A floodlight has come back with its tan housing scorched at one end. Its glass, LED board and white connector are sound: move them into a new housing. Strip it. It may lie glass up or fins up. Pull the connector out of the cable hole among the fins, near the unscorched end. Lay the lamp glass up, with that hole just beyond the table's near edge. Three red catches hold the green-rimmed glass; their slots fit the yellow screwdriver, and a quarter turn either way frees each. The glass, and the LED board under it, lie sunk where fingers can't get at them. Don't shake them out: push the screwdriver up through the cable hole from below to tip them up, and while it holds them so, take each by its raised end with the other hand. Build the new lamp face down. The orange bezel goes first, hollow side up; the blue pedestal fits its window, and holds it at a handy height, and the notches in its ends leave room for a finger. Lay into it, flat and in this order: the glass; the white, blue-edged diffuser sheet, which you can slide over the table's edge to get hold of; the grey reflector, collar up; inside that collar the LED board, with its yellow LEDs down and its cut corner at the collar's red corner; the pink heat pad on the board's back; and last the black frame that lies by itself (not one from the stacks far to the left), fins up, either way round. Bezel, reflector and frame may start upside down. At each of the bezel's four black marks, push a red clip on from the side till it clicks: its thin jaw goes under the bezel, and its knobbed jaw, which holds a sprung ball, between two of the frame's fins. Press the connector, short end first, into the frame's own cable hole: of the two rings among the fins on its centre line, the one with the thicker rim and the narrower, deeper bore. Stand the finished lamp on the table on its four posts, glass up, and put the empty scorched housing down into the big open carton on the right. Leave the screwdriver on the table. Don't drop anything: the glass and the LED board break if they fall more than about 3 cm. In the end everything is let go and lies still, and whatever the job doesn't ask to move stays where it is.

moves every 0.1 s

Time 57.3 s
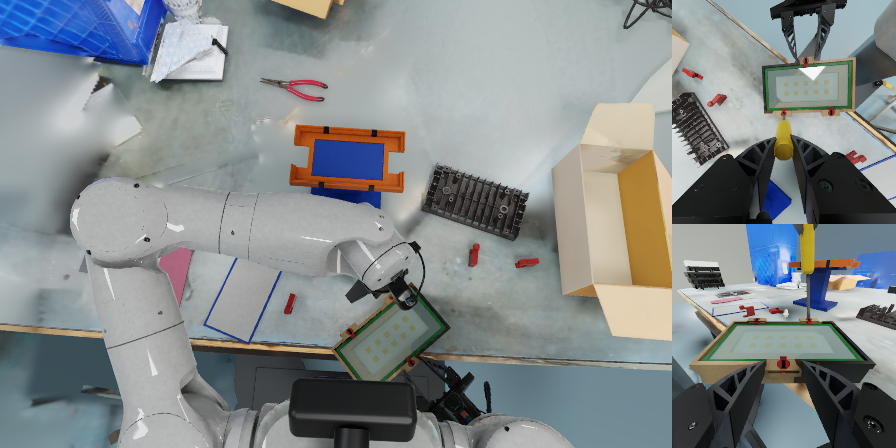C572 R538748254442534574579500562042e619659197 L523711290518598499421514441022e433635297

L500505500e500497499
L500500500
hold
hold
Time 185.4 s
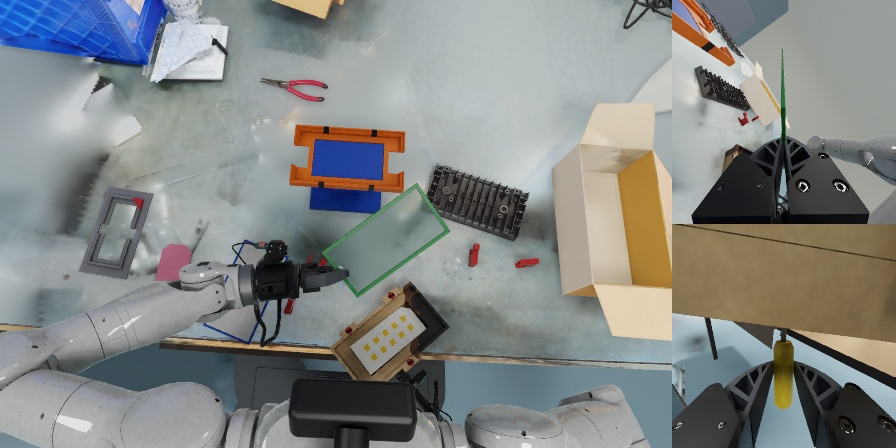C572 R520775256440522577576487564022e607701228 L504708298599500512507417444003e383667250

L491478551529498504497
L491478550531497504497
L491482546530496505497
L491485543529496506497
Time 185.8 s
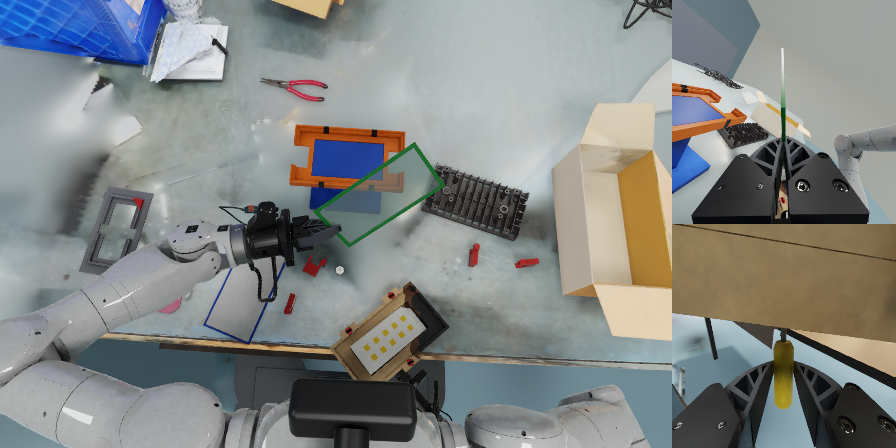C572 R520775256440522577576487564022e607701228 L501701315599500516513444418003e384668255

L491488540529496507497
L491490538529496508497e505509508
L492492536528496508497e505510507
L491494535528495508497
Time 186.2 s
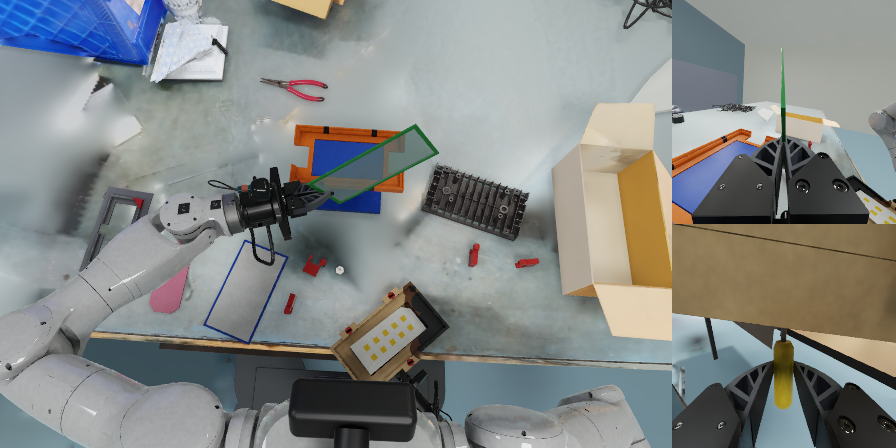C572 R520775256440522577576487564022e607701228 L498696332598501522522486403003e386670258

L491498531527495509497
L492495531528496509497
L492497529528496510497
L492498528527496510497
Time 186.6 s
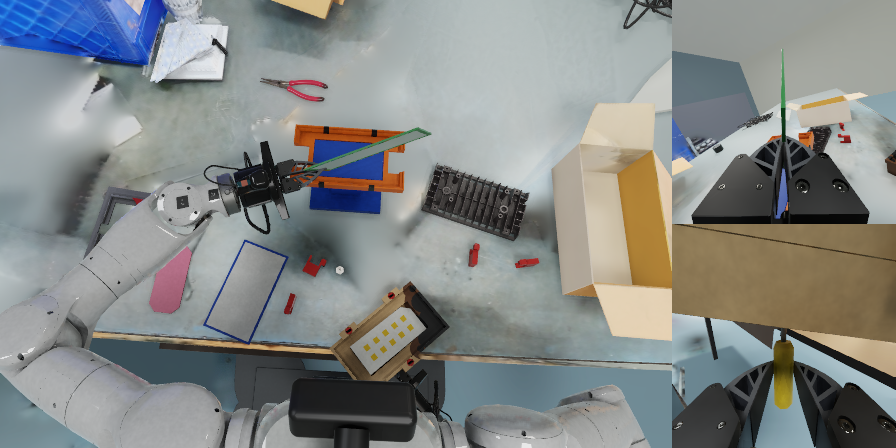C572 R520775256440522577576487564022e607701228 L494696345595503530527534410003e388672262

L491501525527496510497e506511506
L491502524528496510497e507513505
L491508521526497510497
L492511519526497511497
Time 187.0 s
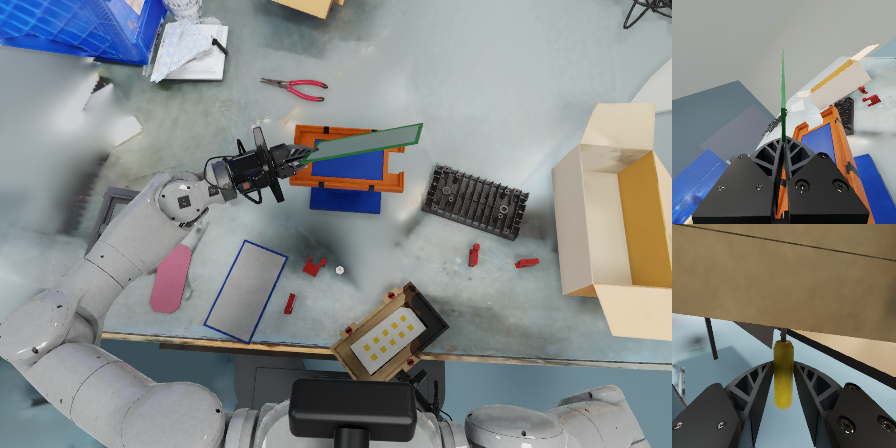C572 R520775256440522577576487564022e607701228 L491697355593503535523571433003e391675264

L492512517527497511497
L491515514526497511497
L491520511526497511497
L491522509526498511497e508520498
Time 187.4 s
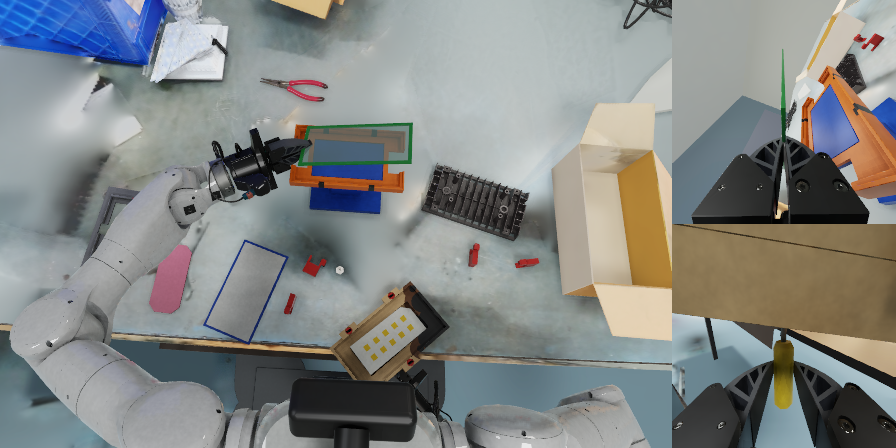C572 R520775256440522577576487564022e607701228 L487703361592502540511594469003e393679265

L492523506524498510497e508521497
L492523505521497509497
L494520503515498507497
L496514502511499505497
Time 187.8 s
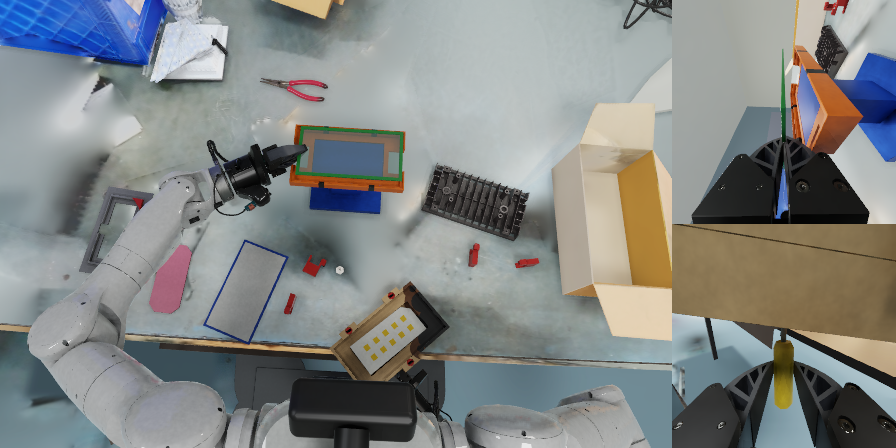C572 R520775256440522577576487564022e607701228 L484710362591501542501600495003e395685264

L498506502506499502497
L500502501
hold
hold
hold
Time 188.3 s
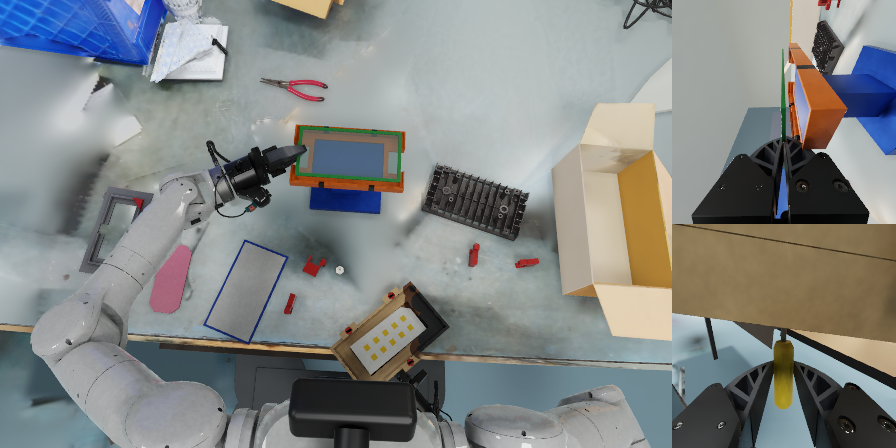C572 R520775256440522577576487564022e607701228 L484712363591500542499600501003e396686265

hold
hold
L499507501
L498514501499501500497
L499514500
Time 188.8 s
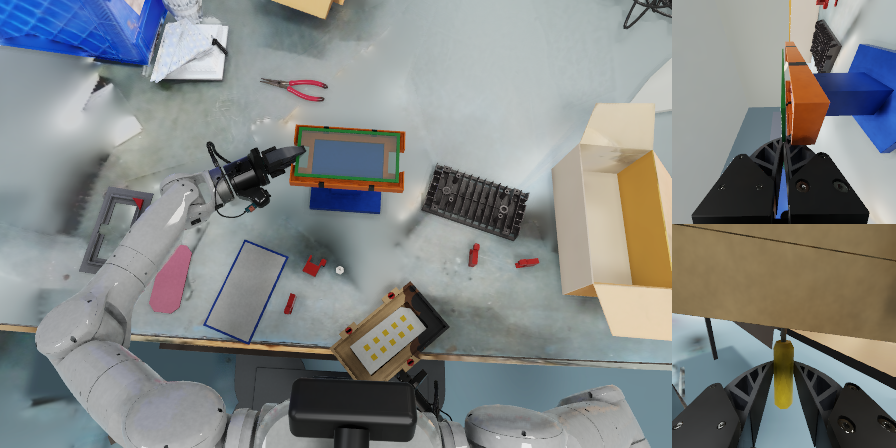C572 R520775256440522577576487564022e607701228 L483715363591500542500600500003e397687265

L501510500
L501507499
L501508499
L501508499
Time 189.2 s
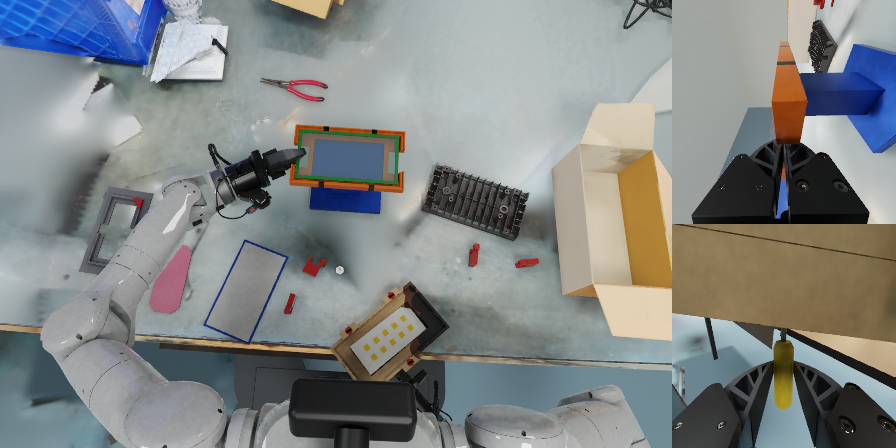C572 R520775256440522577576487564022e607701228 L483717364591500542500600500003e398688266

L501508499
L500507499499500500514
L500506498499500501508
L500504498499500501505
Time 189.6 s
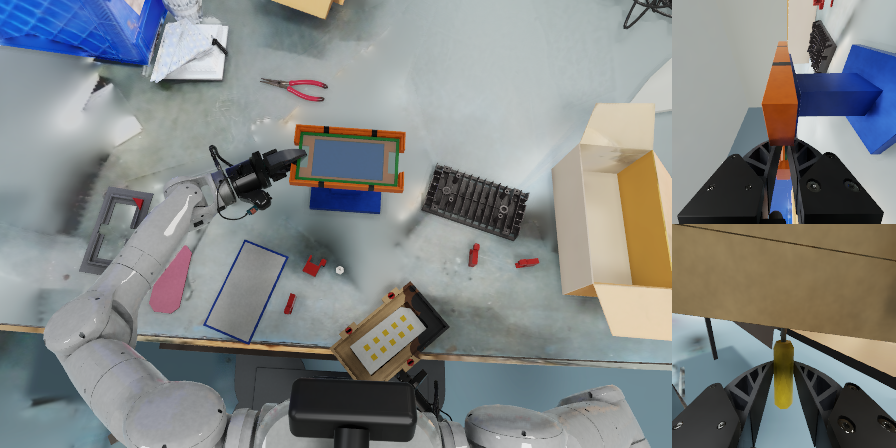C572 R520775256440522577576487564022e607701228 L483718364591499542500600500012e399689266

L500503499
L500503499
L500503499
L500503499
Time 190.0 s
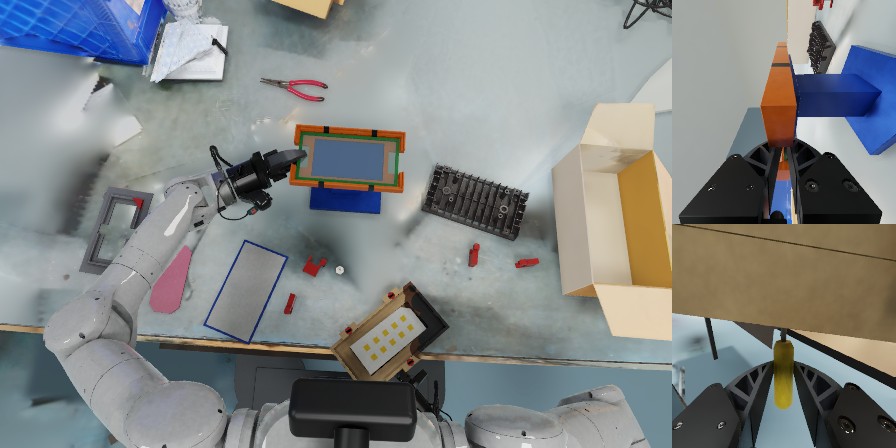C572 R520775256440522577576487564022e607701228 L483718363591500542500600500011e399689266

hold
hold
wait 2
L495500498
L490499495
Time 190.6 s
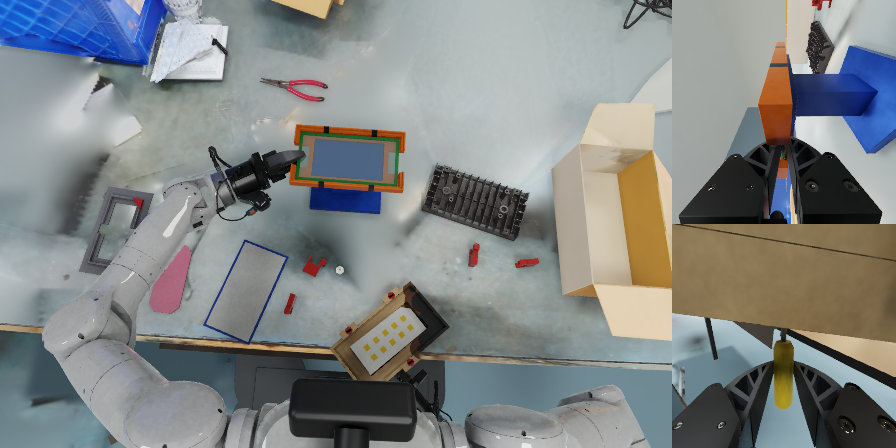C572 R520775256440522577576487564022e607701228 L483719363591500542500600500011e399688266

L486499493
L485498492
L485497487499501501540
L486495481499502502540
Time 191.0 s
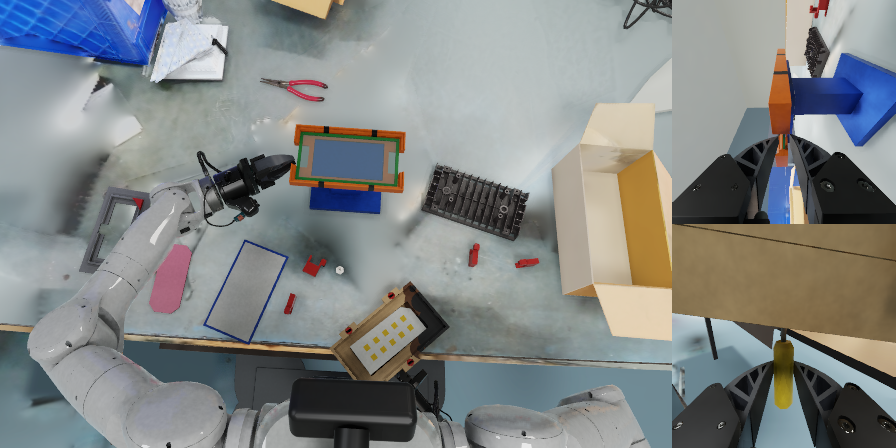C572 R520775256440522577576487564022e607701228 L476718359591502541499600499033e394685262

L500495470495506506540
L514496462492509510538
L526494449490514514526
L531494440488517516512
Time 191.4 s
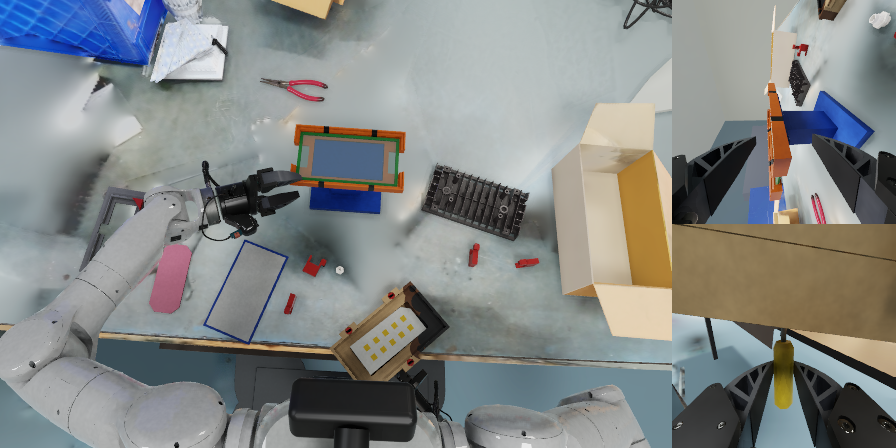C572 R520775256440522577576487564022e607701228 L482719341594522526480597487080e388677257

L533495435487520519500
L533497434486523521500
L532498438487525520500
L532499441489526520500
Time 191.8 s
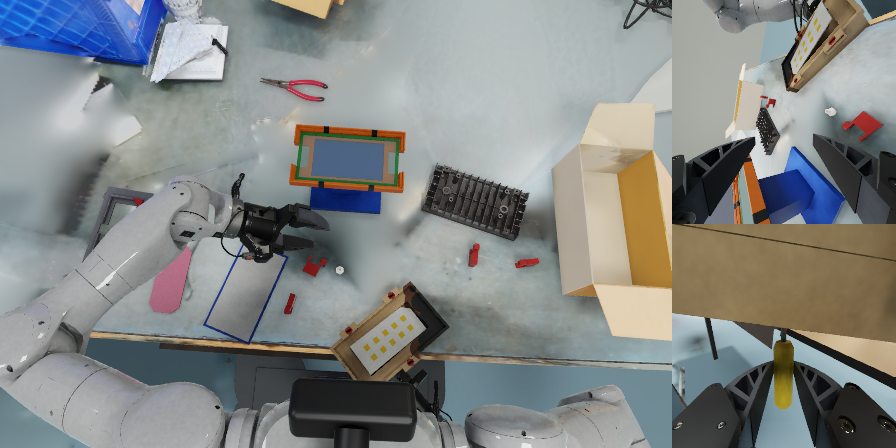C572 R520775256440522577576487564022e607701228 L493721314584553489446582479081e388671261

L532501443491527520500e522507537
L531502445492528519500e530510544
L531504447494529518500
L530506448497531518500
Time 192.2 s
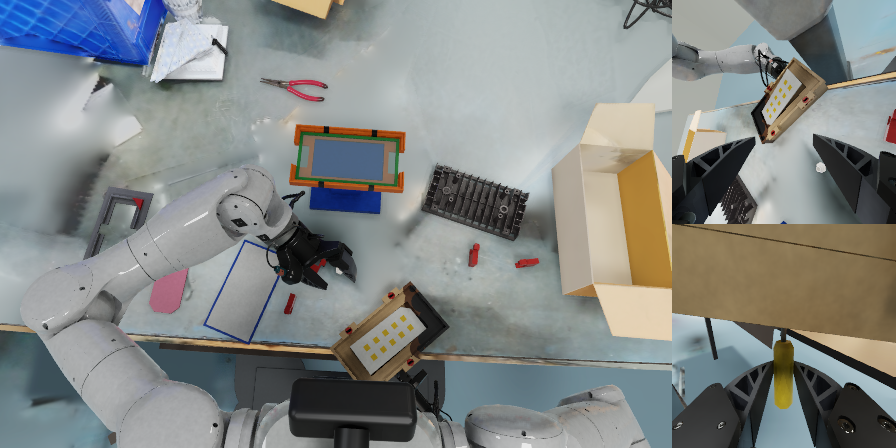C572 R520775256440522577576487564022e607701228 L502725290554571454420560498081e401674277

L529507452500532517500
L528509455502532517500
L528511462506532517500
L527513466509532516500e580480539
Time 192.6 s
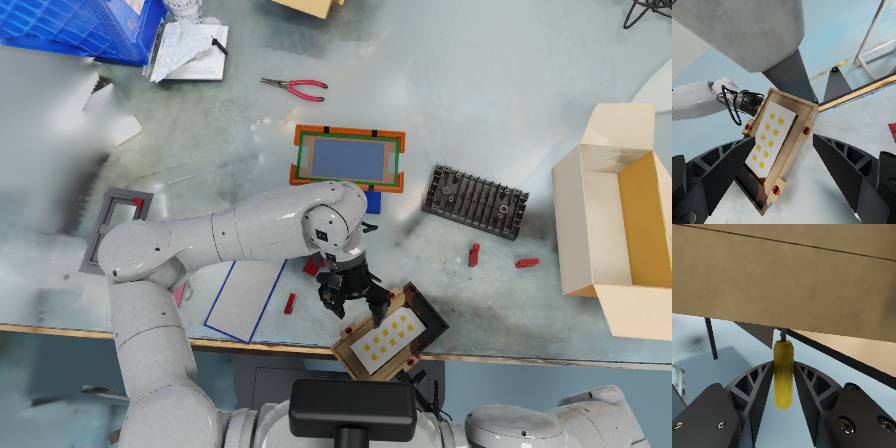C572 R520775256440522577576487564022e607701228 L510729275516581443414540533081e423673293

L527514474512531515500e585466532
L524515482515530516500
L521513490515526513500
L519512493514522511500e574466498
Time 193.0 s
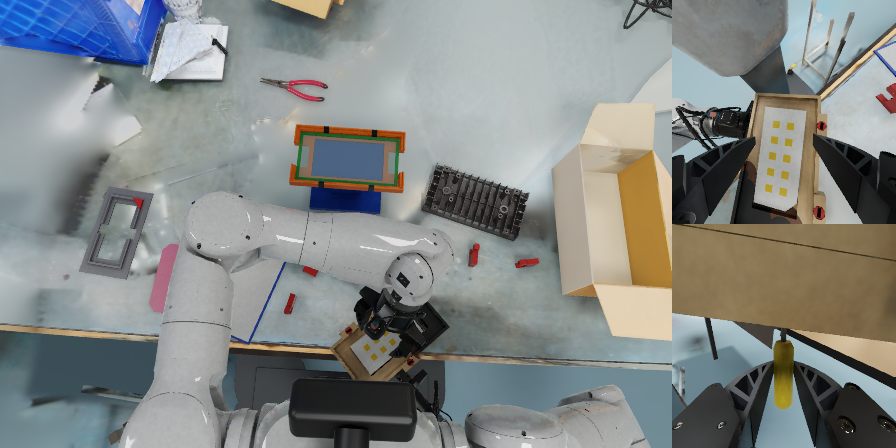C572 R520775256440522577576487564022e607701228 L520736265476589462431512572081e458660301

L513509497511516508500e555470494
L510506499508512505500
L505503501504506503500
L502501500e508493498
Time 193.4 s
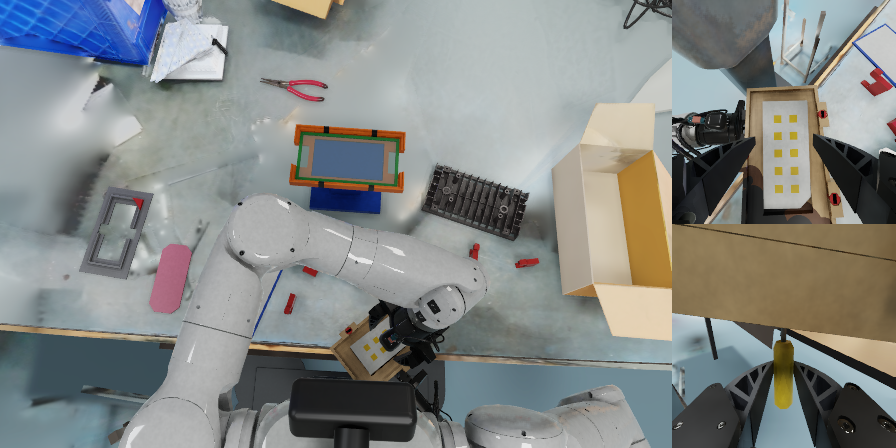C572 R520775256440522577576487564022e607701228 L522738265465590475441500581081e472654298

Le502494499
hold
hold
hold
L499505499
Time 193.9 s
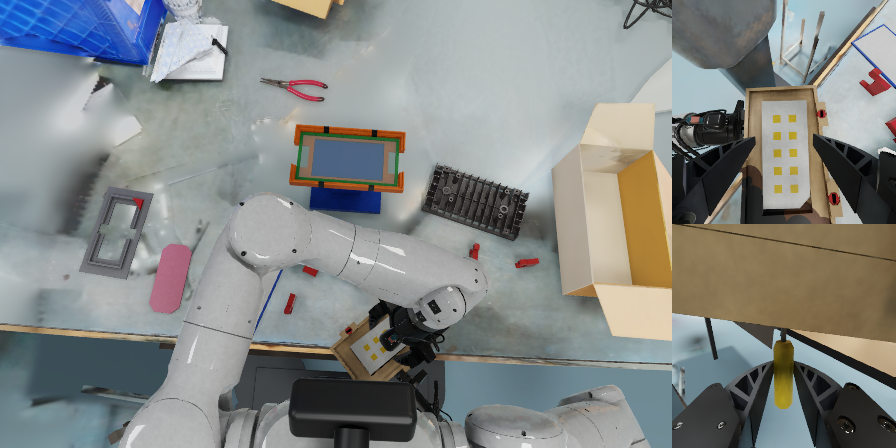C572 R520775256440522577576487564022e607701228 L522739265465590475441500581081e473652298

L496511497500499499500
L494514496e501494500
L493514496e504489499
L494510501
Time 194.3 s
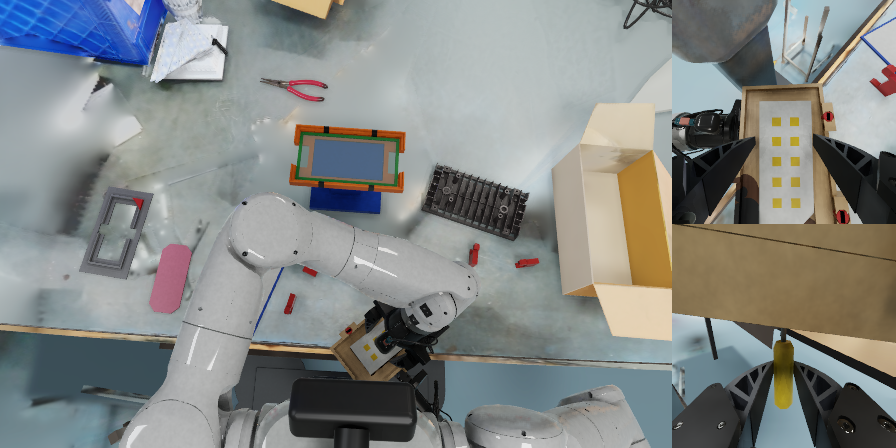C572 R520775256440522577576487564022e607701228 L521744264467591474440501580081e473651298

L496507499
L498506497e507490497
L497507496e508488497
L497504501502501501460
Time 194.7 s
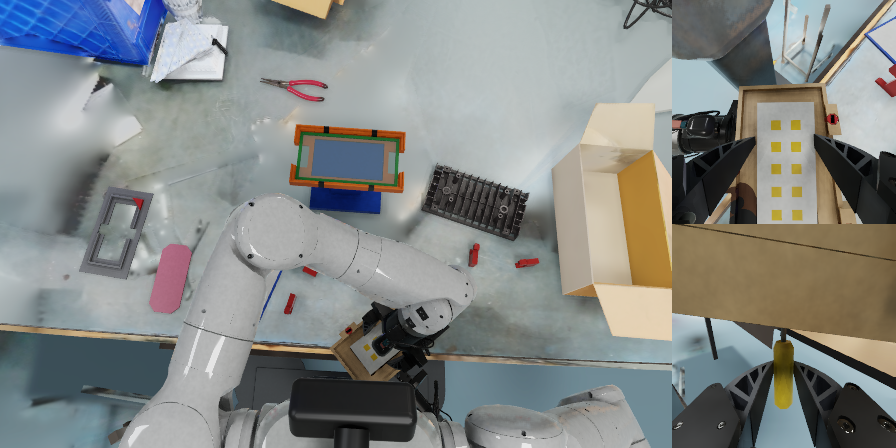C572 R520775256440522577576487564022e607701228 L520746263466591474440501580075e475648297

L498501501501500501460
L500500500500500500460
L500500500500500500460
L500500500500500500460
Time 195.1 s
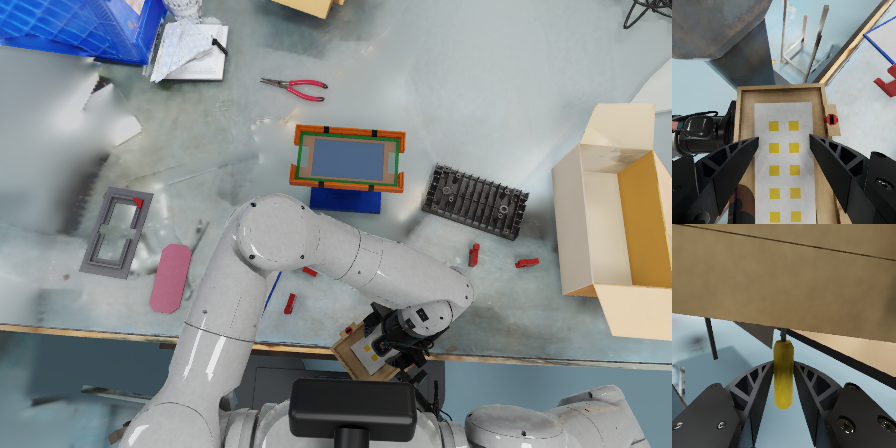C572 R520775256440522577576487564022e607701228 L520746263466591475441500580070e475647297

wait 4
R501505500 L500493500
R502511499 L500486500
R503516499 L501478505503499499490
R504517499 L502473510505498498490
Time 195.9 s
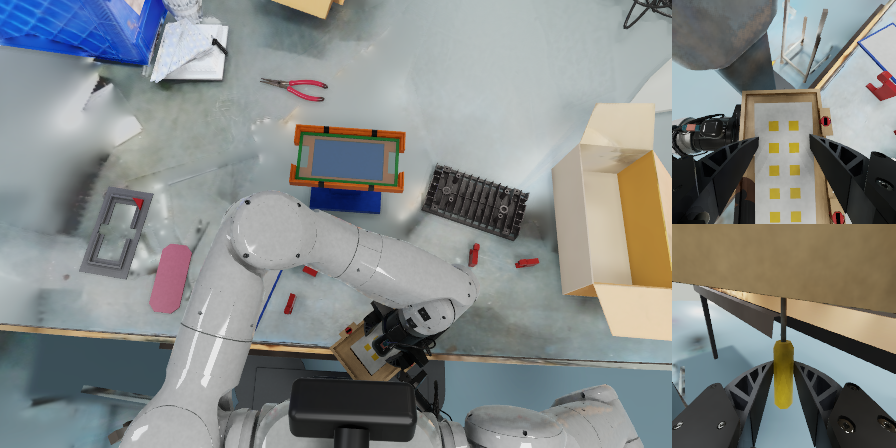C572 R521779256439522576576487564022e605703228 L520740264467591476440499580070e473643297

R505519499 L502479522511494495490e487468498
R505521498 L502487532516491492490e482469498
R506524498 L488492547523493488490
R506526497 L476495554527495485490
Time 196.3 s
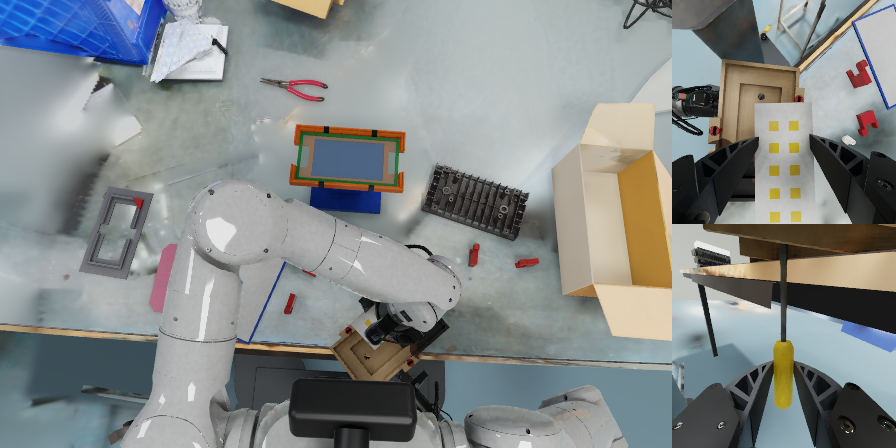C572 R523788255439522576576487564022e602706228 L519736279483599499431489572070e463633297

R508518494500500494490 L460498554525501486490
R509508490499500489490 L451502552522506488490e426499498
R513502483498500483490 L445505549517510492490e422508493
R516500477497500478490 L443509543512513495490
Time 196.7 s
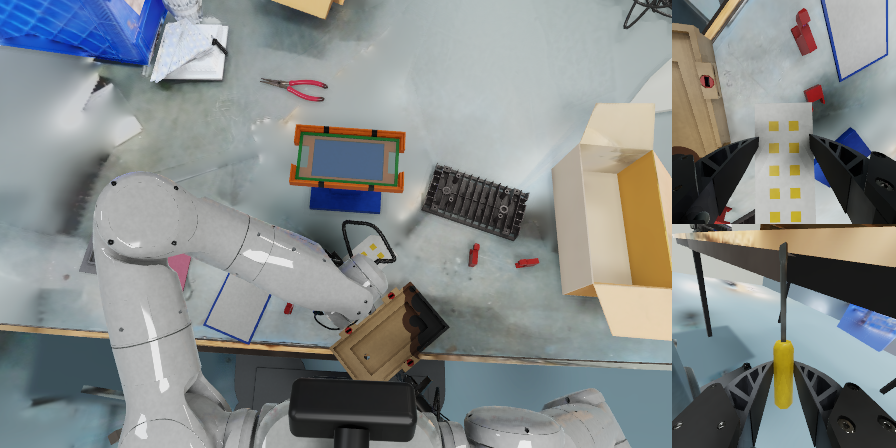C572 R527792252444532576573476564022e603706227 L504736299500596527436479574070e439631297

R518498474497501475490 L442510542507515499490
R518498473497501474490 L440510543504516503490
R518498474496501476490e510489485 L439510545500516506490e444510470
R518498476496501478490e508491484 L437511544497517508490e459506474
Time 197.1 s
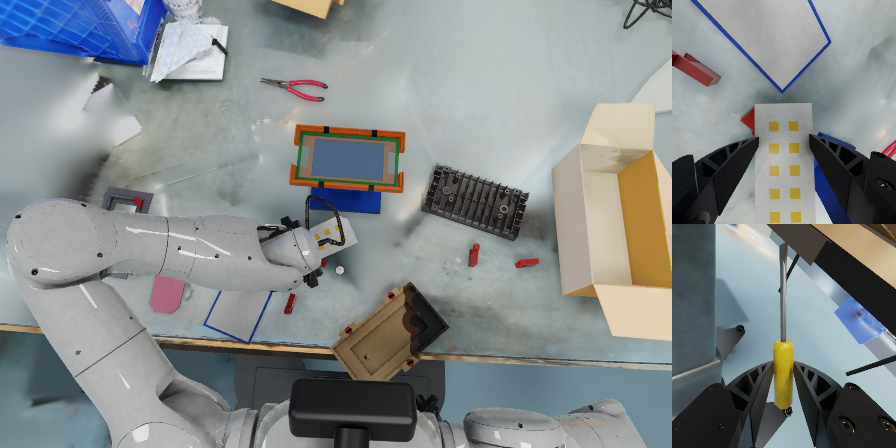C572 R535792241463556574558452566022e609699222 L480742319506595531463474589070e413633288

R528495485491503487490 L437512543493516510490
R536493491487505495490 L435512541490516514490
R548491500483507502490 L433512543488516517490
R551489502480509508490 L431513543486517519490e545480521
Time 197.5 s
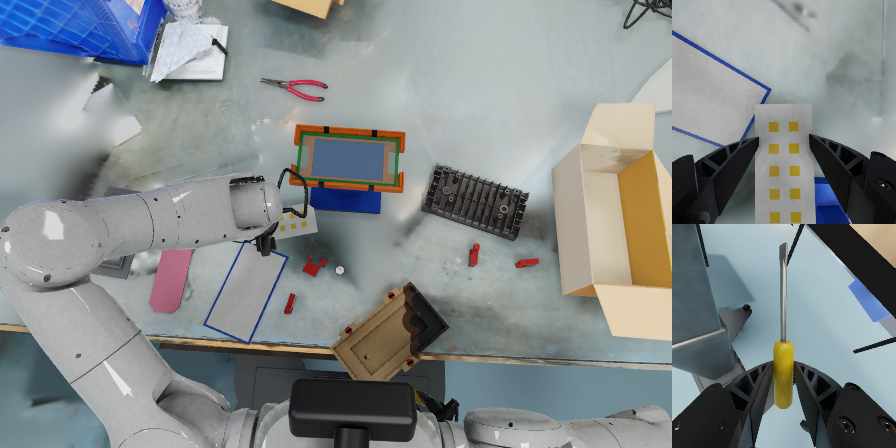C572 R549790236469572562562466571022e617685221 L456748333494599515489485598070e414629287

R555486507481509509490 L440510539487514518490e548491524
R554485507482507509490 L450508532488511517490
R545472511489498507490 L468513520491507511490
R537460514495490506490 L478516513494505508490
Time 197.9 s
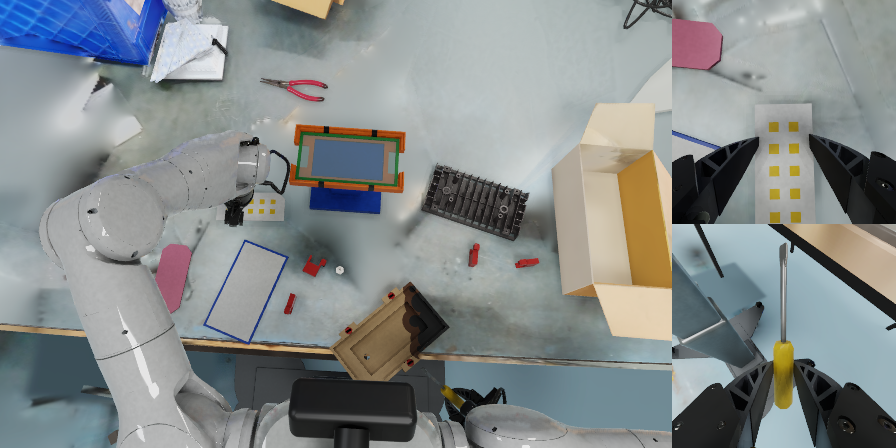C572 R567781237458579545566492575022e624657218 L439752345476597503505498600070e429630294

R523446515502480507490 L490516504497503503490
R516436517508473507490 L498514501
R516435521508472503490 L500512499
R519438525506473498490 L500510500
